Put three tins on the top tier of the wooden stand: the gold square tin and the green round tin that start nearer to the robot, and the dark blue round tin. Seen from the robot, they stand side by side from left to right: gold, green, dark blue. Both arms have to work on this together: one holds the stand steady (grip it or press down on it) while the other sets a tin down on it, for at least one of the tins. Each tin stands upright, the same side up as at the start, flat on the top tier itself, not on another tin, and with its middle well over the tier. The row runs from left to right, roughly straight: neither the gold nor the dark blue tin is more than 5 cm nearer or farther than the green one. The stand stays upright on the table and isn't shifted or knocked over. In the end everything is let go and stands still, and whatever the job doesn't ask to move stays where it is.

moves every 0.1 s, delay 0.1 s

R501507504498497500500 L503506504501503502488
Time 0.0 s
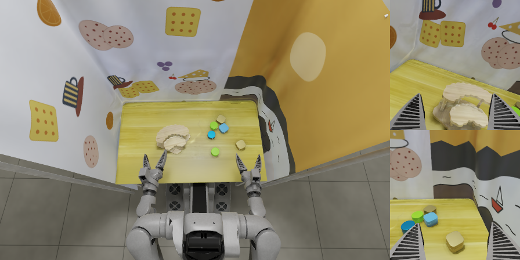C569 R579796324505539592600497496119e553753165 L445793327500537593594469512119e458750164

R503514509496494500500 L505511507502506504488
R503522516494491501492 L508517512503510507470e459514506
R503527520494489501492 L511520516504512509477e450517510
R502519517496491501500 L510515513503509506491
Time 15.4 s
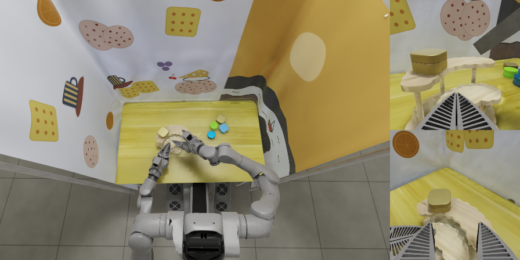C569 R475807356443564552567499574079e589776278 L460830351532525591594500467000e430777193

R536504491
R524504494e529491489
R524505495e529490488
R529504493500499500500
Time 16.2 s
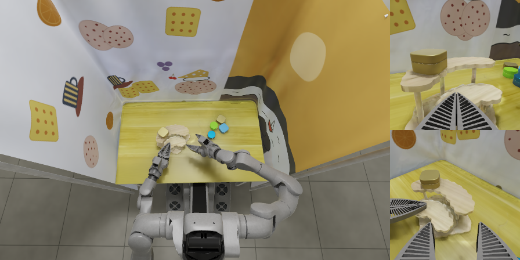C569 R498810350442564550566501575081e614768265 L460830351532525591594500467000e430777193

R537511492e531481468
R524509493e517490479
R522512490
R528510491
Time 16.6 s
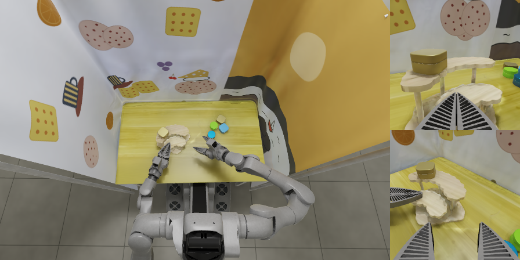C569 R508813347442564550566500575083e622762256 L460830351532525591594500467000e430777193

R535514490
R523511493
R522513493e510487481
R527513493e511481477
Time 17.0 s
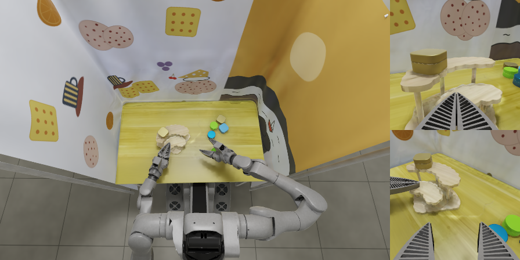C569 R518817345442563551566500575083e630753247 L460830351532525591594500467000e430777193

R533524485
R522518488
R521517492
R521516495500499499500e503490487
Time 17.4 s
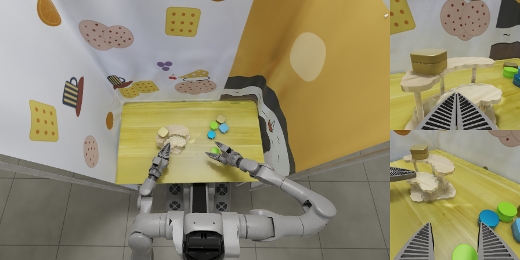C569 R528823341442564551566500575083e634745240 L460830351532525591594500467000e430777193

R522518494e502494487
R516523487
R510515491
R507509498
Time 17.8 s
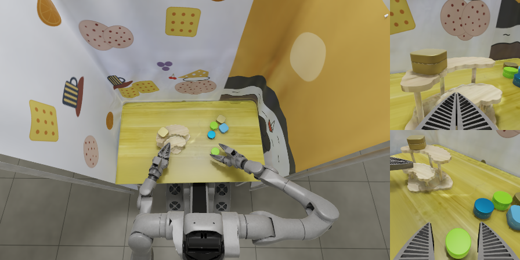C569 R535829339442564550565500576083e635742236 L460830351532525591594500467000e430777193

R504510499e494518487
R503510499e492524484
R503512495
R503509497
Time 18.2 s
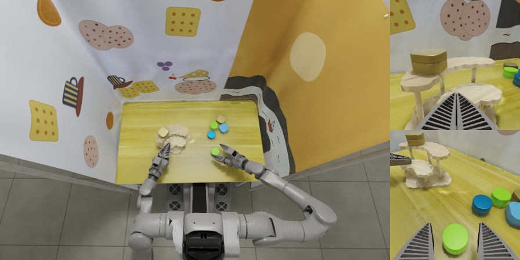C569 R536832339442564550565500576083e633747232 L460830351532525591594500467000e430777193

R503506500e493516489
R502506499e491521486
R502508498
R503507498
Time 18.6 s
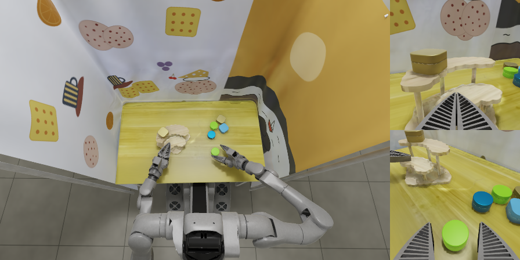C569 R537834339442564550565500576083e631752229 L460830351532525591594500467000e430777193

R502504500e494510493
Re495509494
hold
hold
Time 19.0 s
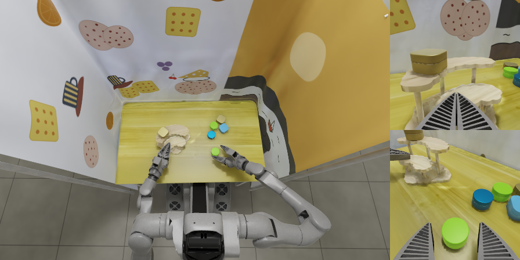C569 R537835339442564550565500576083e630755227 L460830351532525591594500467000e430777193

hold
hold
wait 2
R499507502
R496513503
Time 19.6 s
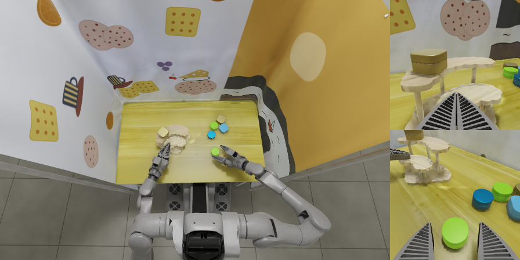C569 R537837338442565550565500576083e629757227 L460830351532525591594500467000e430777193

R495516506
R495516509e485524498
R496513508e487520498
R496511504
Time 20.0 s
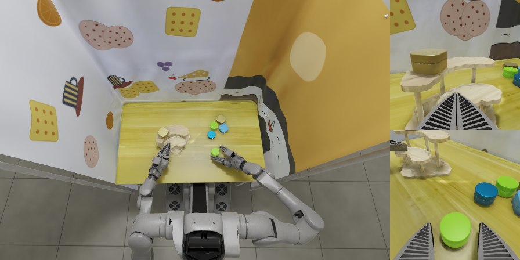C569 R536843340442565550565500576083e626762227 L460830351532525591594500467000e430777193

R498505502501500501493
R499499502501499501493
R499499501500499500486
R499500501500500500486
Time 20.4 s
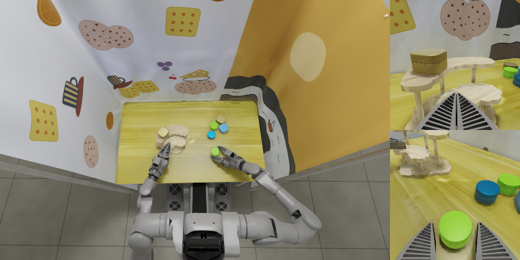C569 R536845340442564550565500576073e624764227 L460830351532525591594500467000e430777193

R499500500500500500486
R499500500500500500486
R499499501500500500486
R499499501500500500486
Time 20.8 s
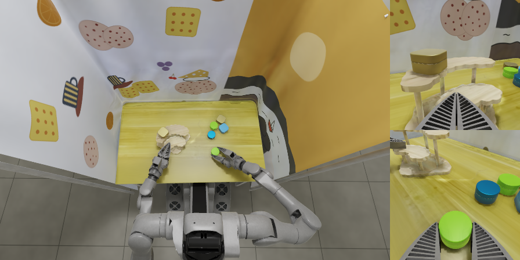C569 R536845340442564550565500576057e624764227 L460830351532525591594500467000e430777193

R500499500500500500493
R500500499500500500493
R497488500500500500493
R495475501
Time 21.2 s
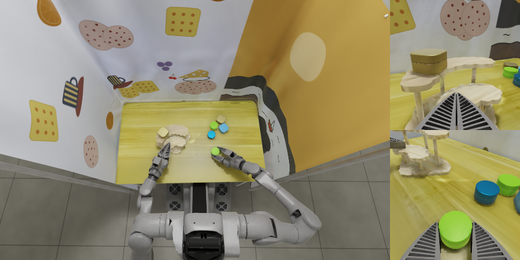C569 R535844341442564550565500576057e624764228 L460830351532525591594500467000e430777193

R489461505500496500490
R482454506500494500490
R474449514501491500490e496506532
R467451516501489500490e490512542
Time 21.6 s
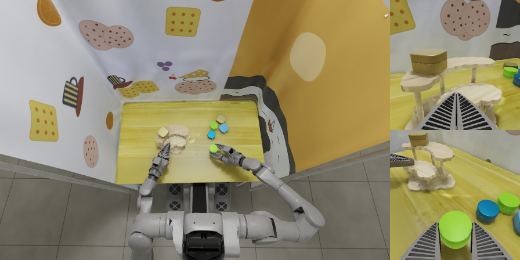C569 R530830342439565546560500580057e626762234 L460830351532525591594500467000e430777193

R461454522501488501490
R457456526502488501490
R462464530503492500490
R467473528503495500490
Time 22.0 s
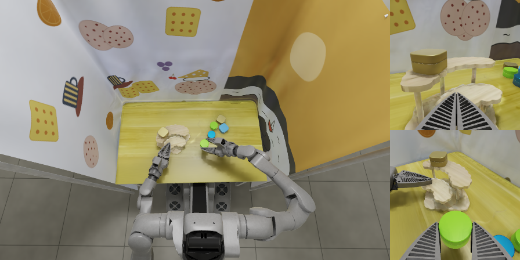C569 R512814349432565534545501589057e619767254 L460830351532525591594500467000e430777193

R468480523502495501490
R479486516501497501490
R479489516501498500490
R472495516501497500490
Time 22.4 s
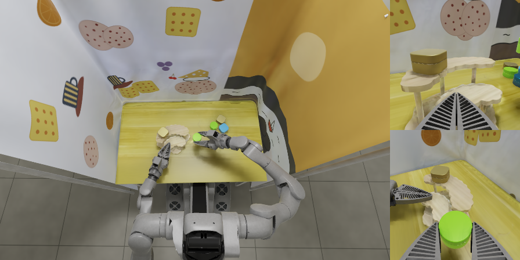C569 R502810355430565531541501591057e610770268 L460830351532525591594500467000e430777193

R467492519501497500490
R478492515
R477494515501499501490
R472500516500499500490
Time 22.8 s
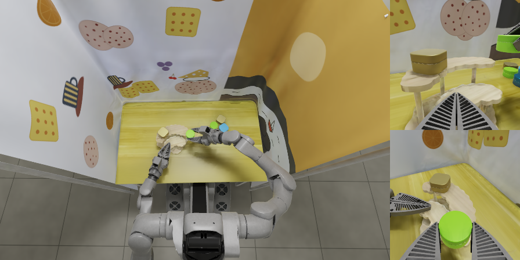C569 R493809360429564529538500592057e603771276 L460830351532525591594500467000e430777193

R466498518500498500490
R477495514
R478498513
R475504513501499500490
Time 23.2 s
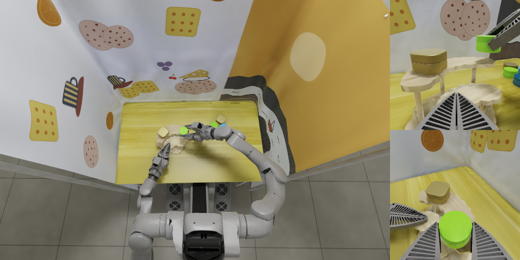C569 R482809365429564528536500593057e594771283 L460830351532525591594500467000e430777193

R475503514
R479499513
R487498509
R490500507
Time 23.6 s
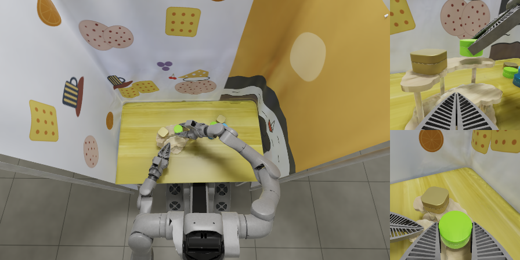C569 R473811369428564527536500593057e586771287 L460830351532525591594500467000e430777193

R491504507500499500490
R491504506
R492501506
R493501504
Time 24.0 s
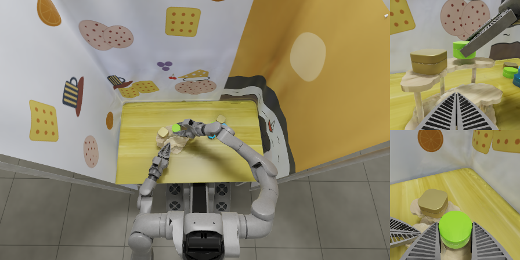C569 R470813370428565526535500594057e583770289 L460830351532525591594500467000e430777193

R495502503
R495502503
R495502504
R495501504
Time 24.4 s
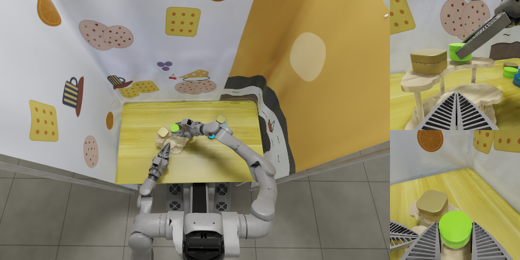C569 R468814371428565526535500594057e582771289 L460830351532525591594500467000e430777193

R497500503
R499499502
R500499503
R500500503
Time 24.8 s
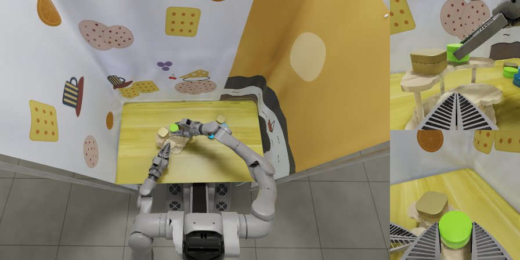C569 R467814371428565526535501594057e581770290 L460830351532525591594500467000e430777193

R500500502
hold
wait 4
R500502500
R501505500
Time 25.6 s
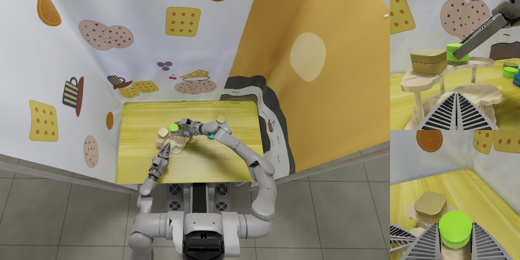C569 R467814372428564527535500594057e581770290 L460830351532525591594500467000e430777193

R501506499
R501506498
R501505498
R501504498
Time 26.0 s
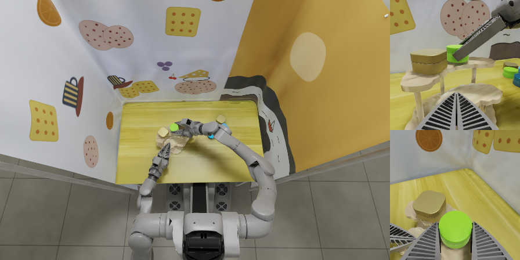C569 R467815372428564527535500594057e581771289 L460830351532525591594500467000e430777193

R501504498500500500514
R501503498500500500514
R501502498500500500511
hold
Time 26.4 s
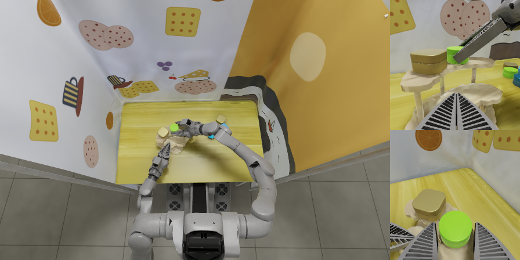C569 R467816372428564527535500594068e581771289 L460830351532525591594500467000e430777193

hold
hold
hold
R508492498
R517483496500502500500
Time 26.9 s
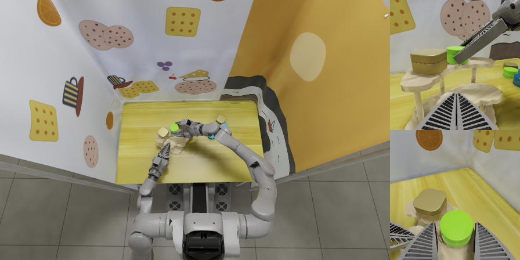C569 R468815372428564527535499594069e583771288 L460830351532525591594500467000e430777193

R527482495499506500500
R533488494499509500500
R535492492498509500500
R521499491498505500500
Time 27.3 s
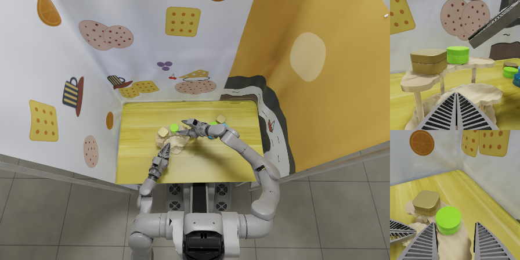C569 R478808372431563534543498590069e587773285 L460830351532525591594500467000e430777193

R522504494498508500506
R531503497499512500506
R530507493498511500500
R528511491498511500505
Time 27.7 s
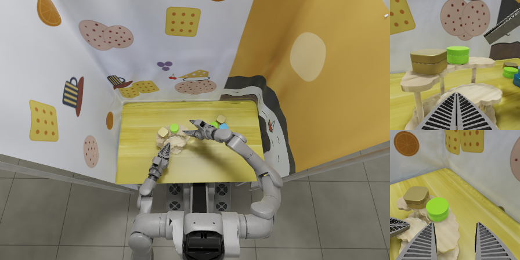C569 R490807372436563544556498583073e590777277 L460830351532525591594500467000e430777193

R532512494498513500505e506512474
R526513492498512500500e508509477
R530514494499511500500
R532516494499512500500
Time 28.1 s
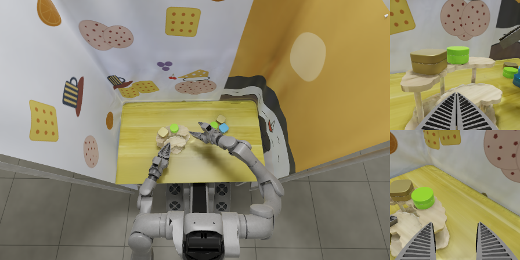C569 R502810371445563554569499572077e592781268 L460830351532525591594500467000e430777193

R531518493498512500500
R527521490498511501507e508506471
R528523491498510501506e514503471
R532523494499510500500
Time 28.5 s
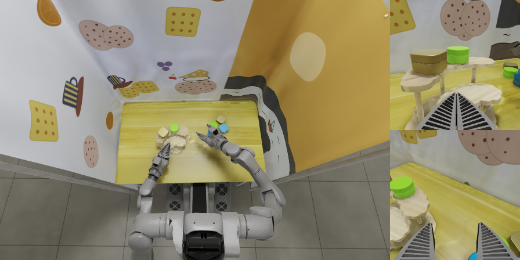C569 R517817370456564564582499557081e594785255 L460830351532525591594500467000e430777193

R520516495499507500500
R517518496499506500500
R519518499500507501500e510498482
R520521498499507500500e511498482
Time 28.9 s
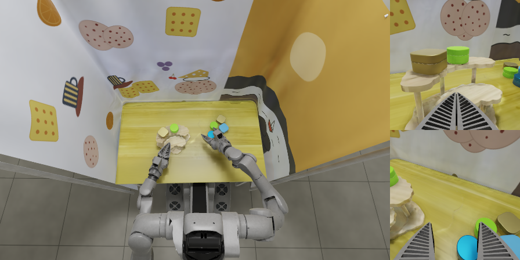C569 R524823369462563567587499550081e596786248 L460830351532525591594500467000e430777193

R516521496499505500500
R509514496499503500500
R505513497
R504512500499501500500
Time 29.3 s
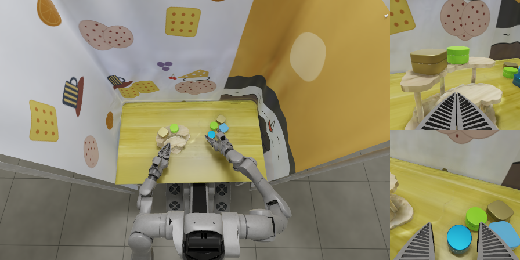C569 R529829368466564569590499544081e599786242 L460830351532525591594500467000e430777193

R503512500
R502511500499501500500
R502509499
R502508500500501501500
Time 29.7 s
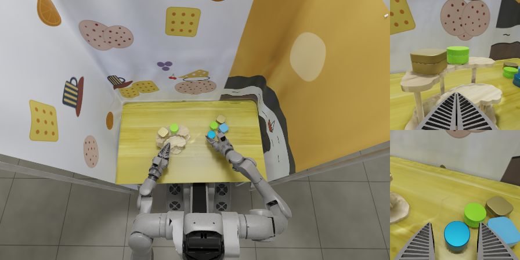C569 R531832369467564569590499543081e599786241 L460830351532525591594500467000e430777193

R502508500
R501509498
R501508499499501500500
R501505499
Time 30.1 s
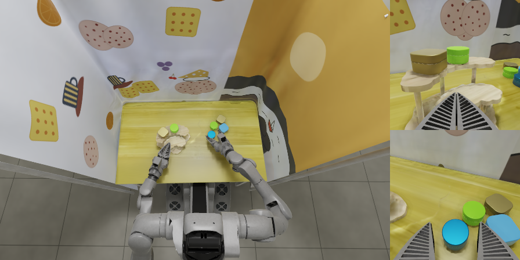C569 R531834369468563570591500542081e599786240 L460830351532525591594500467000e430777193

R501503499
R501503499
R501502499
R501502500
R501502500
hold
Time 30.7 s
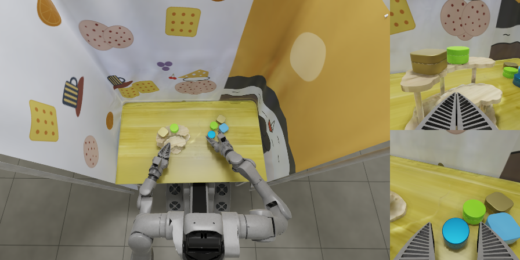C569 R531835369468564570591500542081e599786240 L460830351532525591594500467000e430777193

hold
hold
R499507502
R497512505
R495515508
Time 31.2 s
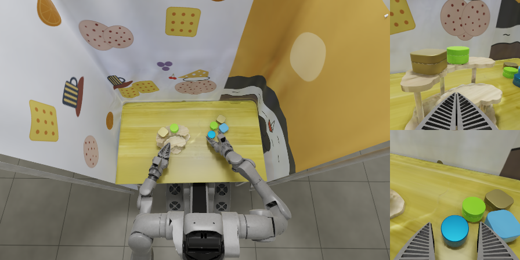C569 R531839369469565569591500541081e598786240 L460830351532525591594500467000e430777193

R496516509
R497513506
R498509505
R498504503501500500493
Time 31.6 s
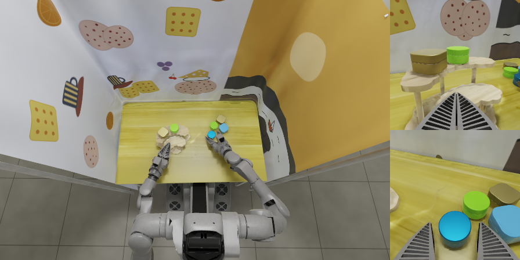C569 R531845371469565570591500541081e597787240 L460830351532525591594500467000e430777193

R498499502501500500493
R498497502501500501486
R499497502501500501486
R499498501500499500486
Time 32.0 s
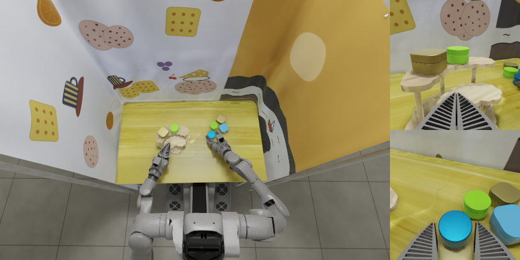C569 R530845371469564570591500541065e597787240 L460830351532525591594500467000e430777193

R499499500500499500486
R500499501500500500486
R499499500500500500486
R499499500500500500493
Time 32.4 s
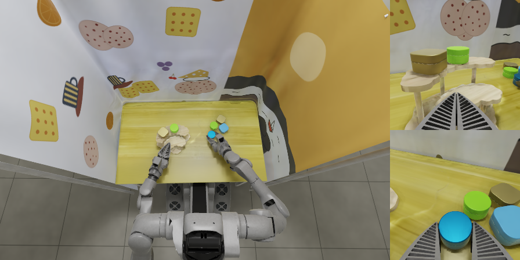C569 R530845371468564570591500542057e597787240 L460830351532525591594500467000e430777193

R500500500500500500493
R499487500500499500493
R497475500
R492458502501496500490
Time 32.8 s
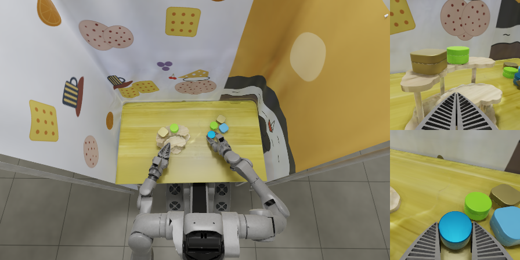C569 R530843371468564569591500542057e597786242 L460830351532525591594500467000e430777193

R485448500500493500490
R479444501501489500490e502493532
R473445501501485500490
R464451499501484500490
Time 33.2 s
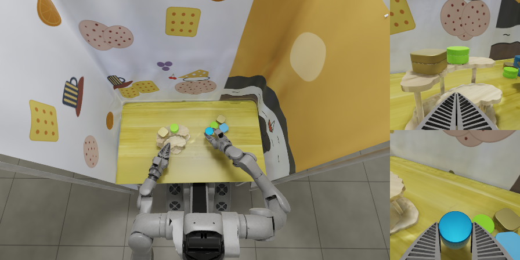C569 R521822370457565563583500556057e598784253 L460830351532525591594500467000e430777193

R460455500501484500490
R457470496501487501490e498486537
R462482499501492500490e496490528
R466489499501495500490
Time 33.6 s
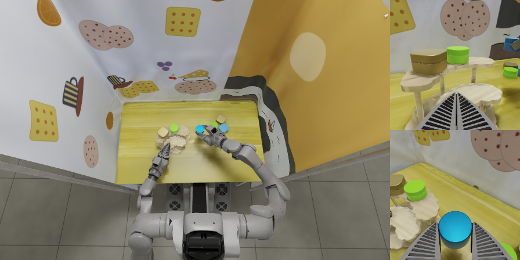C569 R505811368447565555572500569057e597780266 L460830351532525591594500467000e430777193

R478491501
R477499499500498501490
R473504498499498500490e495495514
R473503500e496493516
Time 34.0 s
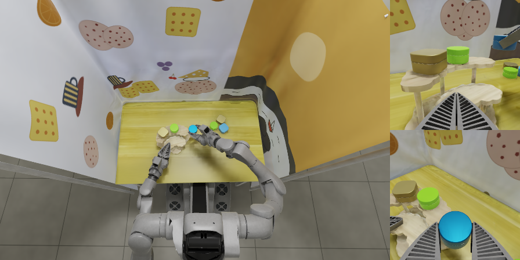C569 R494811366445565552569500572057e593779271 L460830351532525591594500467000e430777193

R481497505501499500490
R487497503
R489501503
R491505504e503496505
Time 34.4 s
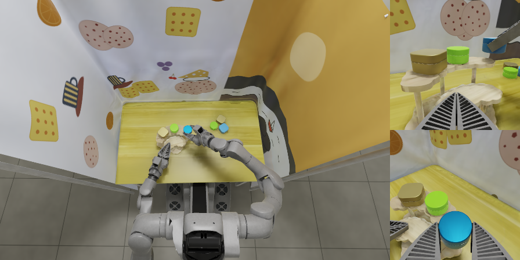C569 R489811368444565552568500573057e592777275 L460830351532525591594500467000e430777193

R492505504e505494506
R495501506
R495501504
R494502502500499501490
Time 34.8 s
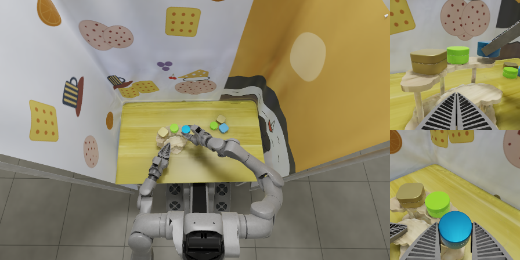C569 R486813369444565552568500573057e592776277 L460830351532525591594500467000e430777193

R495502503
R496502503
R495502503
R496501502e504496504
